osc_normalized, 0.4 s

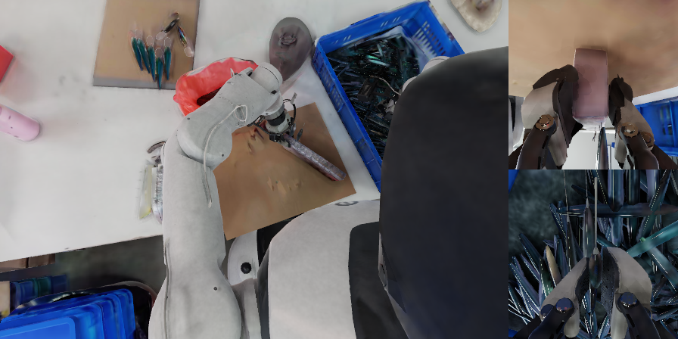R 421 -323 66, 10 11 -99, 77 -63 1, 9. L 391 -6 45, -36 -31 -88, 69 -72 -3, 22. Camera 107 151 950, 22 -4 -98, -16 -99 0

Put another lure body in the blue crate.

[0.006, 0.002, -0.037, -0.057, 0.054, 0.014, 1.00, 0.000, 0.000, 0.000, 0.000, 0.000, 0.000, 0.82]
